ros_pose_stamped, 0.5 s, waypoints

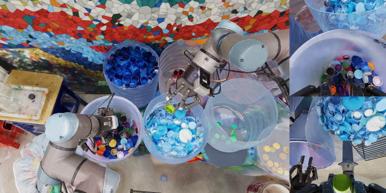R 491 -101 374, -45 64 -63, -79 -61 -6, 31. L 511 125 244, 17 -34 -93, -97 8 -21, 32. Camera 299 41 1005, 37 -9 -92, -23 -97 0
right_pose: {position: {x: 0.4907, y: -0.1006, z: 0.3736}, orientation: {x: -0.814, y: 0.388, z: 0.376, w: 0.214}}
right_gripper: {position: 0.0314}
left_pose: {position: {x: 0.5106, y: 0.1245, z: 0.2437}, orientation: {x: 0.650, y: -0.735, z: 0.186, w: 0.048}}
left_gripper: {position: 0.0323}

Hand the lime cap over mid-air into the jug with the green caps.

right_pose: {position: {x: 0.4907, y: -0.1605, z: 0.3806}, orientation: {x: -0.869, y: 0.400, z: 0.243, w: 0.162}}
right_gripper: {position: 0.0000}
left_pose: {position: {x: 0.5226, y: 0.1351, z: 0.2028}, orientation: {x: 0.873, y: -0.480, z: 0.085, w: 0.019}}
left_gripper: {position: 0.0325}
